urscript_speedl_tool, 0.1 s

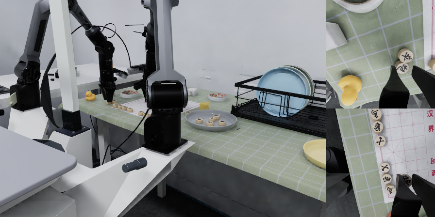R -51 307 1087, -11 96 24, 80 -6 60, 23. L -243 345 1234, 0 100 0, 51 0 -86, 33. Camera 372, 0 30 95, 100 0 0

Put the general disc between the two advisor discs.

speedl(in_tool([0.064, -0.042, 0.032, 0.15, 0.23, -0.23]), a=5) # right
rq_move(213) # right
speedl(in_tool([0.000, 0.000, 0.000, 0.00, 0.00, 0.00]), a=5) # left
rq_move(172) # left
